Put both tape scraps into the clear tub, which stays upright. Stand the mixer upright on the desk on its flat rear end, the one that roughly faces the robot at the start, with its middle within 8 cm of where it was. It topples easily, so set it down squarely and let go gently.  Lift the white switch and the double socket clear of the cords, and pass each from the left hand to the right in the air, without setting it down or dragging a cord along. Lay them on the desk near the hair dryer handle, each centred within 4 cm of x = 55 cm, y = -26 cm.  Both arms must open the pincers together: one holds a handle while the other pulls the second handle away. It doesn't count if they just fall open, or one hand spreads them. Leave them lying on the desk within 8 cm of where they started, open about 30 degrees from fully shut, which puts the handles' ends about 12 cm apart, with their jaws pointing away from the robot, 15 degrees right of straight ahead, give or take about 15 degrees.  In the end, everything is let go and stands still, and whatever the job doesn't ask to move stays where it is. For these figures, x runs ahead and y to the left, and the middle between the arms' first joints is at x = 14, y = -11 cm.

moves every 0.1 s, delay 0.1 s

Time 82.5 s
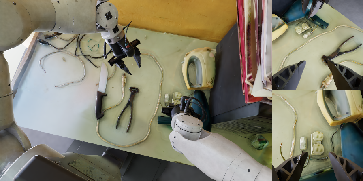C574 R545691286513585552598497481045e582589210 L497674321539581456425500434045e428572304

hold
R500499501501500500477
R500499501501500500477
R500500500500500500487
hold
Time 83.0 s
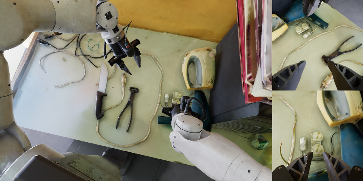C574 R545691287513584552598497480023e582589210 L497674321539581456425500434045e428572304

hold
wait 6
R500502500498500500500e500501503
R498507500494501499500e498503512
R495514500489502498500e496508524
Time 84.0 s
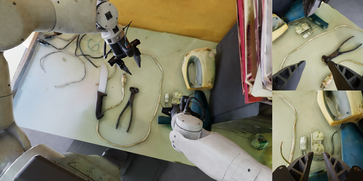C574 R545692286513586550598497480023e581590211 L497674321539581456425500434045e428572304

R485519501484500500500e493514534
R471520501481499502500e490520540
R455517500479498505500e486527543
R438513497478497510500e482534542
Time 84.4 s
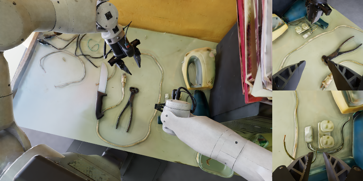C574 R536699285512596526598492482023e578596225 L497674321539581456425500434045e428572304

R428507496479496513500e479537538
R425501493481494515500e478538532
R430495492484494516500e479535524
R444492493488496514500e483528516
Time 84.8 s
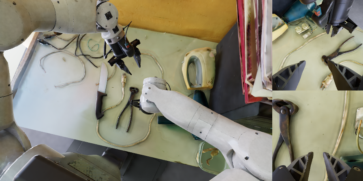C574 R507701282493600496599507491023e570609240 L497674321539581456425500434045e428572304

R466494497493498509500e489518509
R487498499498499503500e495508503
R498501500
hold
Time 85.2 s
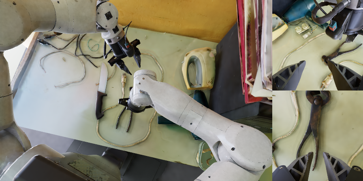C574 R495699280483598487598516494023e566616243 L497674321539581456425500434045e428572304

hold
hold
R497511498e497504502
R493532494e493510505
R493538491e492511506
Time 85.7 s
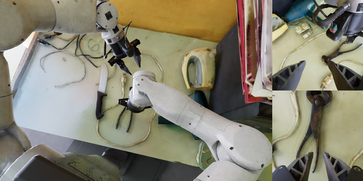C574 R494702280483598489598516494023e565617244 L497674321539581456425500434045e428572304

R497522492e495507503
R500506498
hold
hold
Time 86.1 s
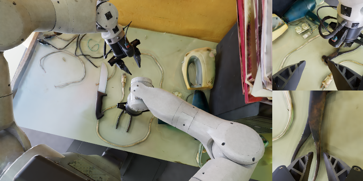C574 R493709278483598487599516494023e563619245 L497674321539581456425500434045e428572304

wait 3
R500500500499500500477
R500500500499500500477
R501500500500499500490
R501500500500500500493
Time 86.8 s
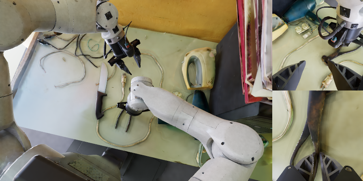C574 R493710278483598487598516493007e563619245 L497674321539581456425500434045e428572304

R501500500500500500493
R501500500500500500493
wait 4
R505500501500502500493
R509500501500504500493
R509500502500505500493
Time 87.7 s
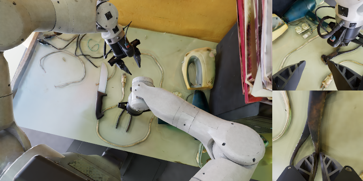C574 R494710278483598487598516492007e564619244 L497674321539581456425500434045e428572304

R509500502500505500493
R509499503500504500493
R508499503500504500493
R507500503501504500493
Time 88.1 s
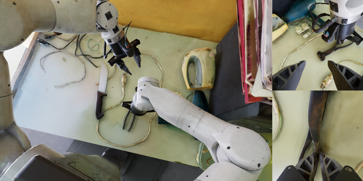C574 R498710279482598488598516486007e566619242 L497674321539581456425500434045e428572304

R506500503501504500493
R506499502500503500493
R504499502
R504500502501502500493e502505495
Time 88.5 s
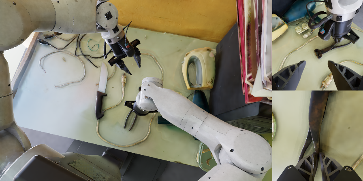C574 R500710279481598489597516482007e567619240 L497674321539581456425500434045e428572304

R504500502501502500493e503506494
R503499501500502500493
R503499501500502500493
R502500502
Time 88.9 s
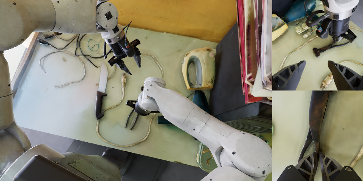C574 R502710280481598490597516480007e568620238 L497674321539581456425500434045e428572304

R501500502500502500493
R501499502
R502499501500502500493
R503500502
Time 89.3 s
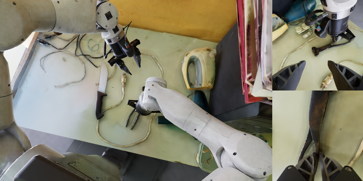C574 R503710280481598490596516478007e569620238 L497674321539581456425500434045e428572304

R503500502500502500493
R503499502e502505495
R503500502e502506495
R501500502501502501493
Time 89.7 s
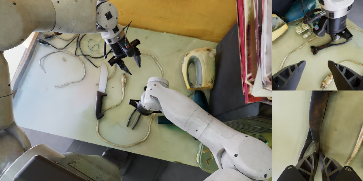C574 R504710280481598490596516476007e569620237 L497674321539581456425500434045e428572304

R501499501
R502500501
hold
hold
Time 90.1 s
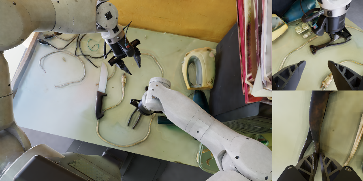C574 R505710280481598491595516474007e570621235 L497674321539581456425500434045e428572304

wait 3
L496503495499495501477
L493506491497491503477
L488508485496487504487
L486509482496484504500
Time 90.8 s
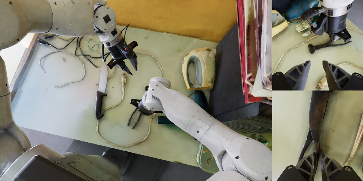C574 R505710280480598491595517474007e570621235 L496675319542581458432497427024e426570304

L484510479495484505500
L486511479495484505500
L487510480495483505500
L487510480495483505500
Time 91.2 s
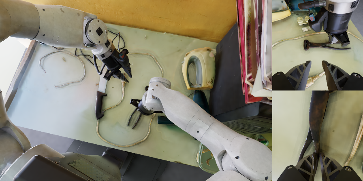C574 R505710280480598491595517474007e570621235 L490680312546581464453488412023e421566302

L489509480496484505500
L490509480496484505500
L491509480496483504500
L491509480496483504500
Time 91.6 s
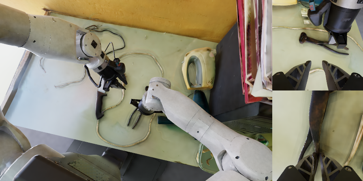C574 R505710280480598491595517474007e570621235 L486684305549583472478480404023e417564301

L492508479497484505500
L494508480497484505500
L495508480497484504500
L496507480497483504500
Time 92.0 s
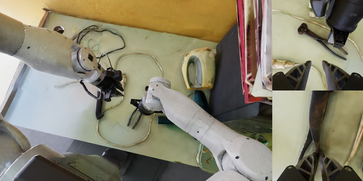C574 R505710280480598491595517474007e570621235 L484688298549585482505476403023e414564300

L496507478496483504500
L497508478496484504500
L499507478497484504500
L500507479497484503500
